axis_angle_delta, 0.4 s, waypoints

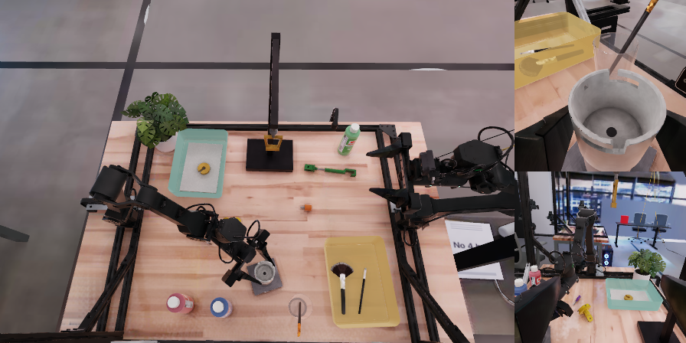R 7 -239 383, 4 100 -2, 100 -4 8, 80. L -178 3 98, -53 -73 -43, -81 59 -1, 58. Camera -296 12 1025, 43 2 -90, 1 -100 -1

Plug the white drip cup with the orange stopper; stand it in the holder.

right position: 0.1 0.6 -0.4; rotation: -1.00 -0.01 -0.04 1.8
left position: -0.1 0.0 7.1; rotation: 0.59 -0.70 -0.39 0.1; gripper: 4.5
